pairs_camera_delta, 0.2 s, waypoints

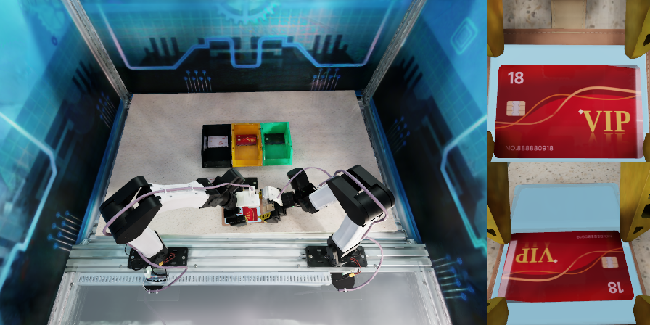R 63 167 970, -89 29 36, -7 -85 52, 71. L 0 173 964, 51 40 76, 7 86 -50, 84. Camera 942, -1 -50 -86

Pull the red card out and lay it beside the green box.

R: position x=+2 y=+4 z=+3 rotation rx=-1.6 ry=+1.3 rz=-0.1 grip=+1 | L: position x=+2 y=-1 z=-2 rotation rx=+0.0 ry=-1.6 rz=+1.5 grip=-5
